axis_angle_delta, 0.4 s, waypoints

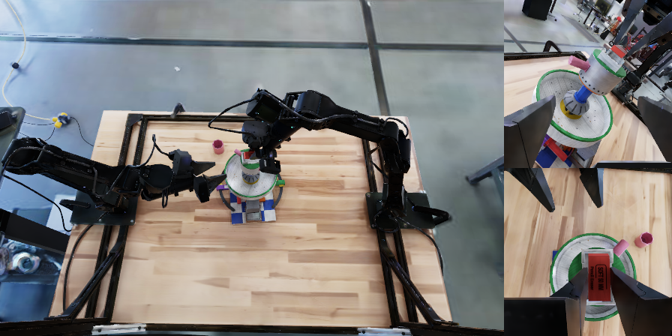R 80 2 275, -5 51 -86, 100 10 0, 19. L 44 105 234, 42 -87 -24, -69 -49 53, 79. Camera -314 6 1024, 42 0 -91, 1 -100 1

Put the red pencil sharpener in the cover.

right position: 0.0 0.0 -0.4; rotation: -1.00 0.02 -0.03 0.7; gripper: 0.0
left position: 0.0 0.0 0.0; gripper: 8.0
